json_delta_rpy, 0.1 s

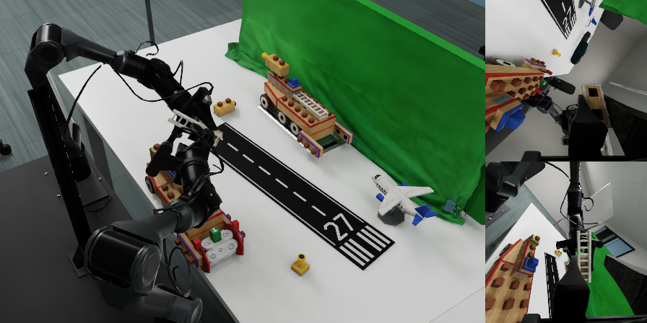R 194 -29 265, 39 92 -7, 53 -16 83, 52. L 258 1 232, 11 -96 -25, 52 -16 84, 31. Camera -192 -832 994, 41 62 -67, 84 -55 0

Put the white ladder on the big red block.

{"right": {"position": {"x": 3.7, "y": 5.0, "z": 0.5}}, "left": {"grip": 0.00}}
